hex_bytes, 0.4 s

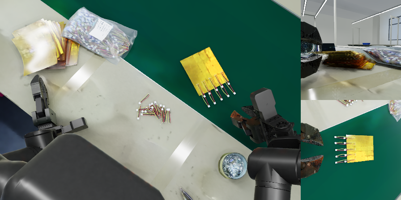R 277 1057 185, -21 87 45, 91 0 42, 23. L -372 1106 304, -26 9 96, 2 100 -8, 25. Camera 1164, 0 98 21, 100 0 0

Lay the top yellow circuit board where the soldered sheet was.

800800800800800800BEA80E8039037F97F77F0BED
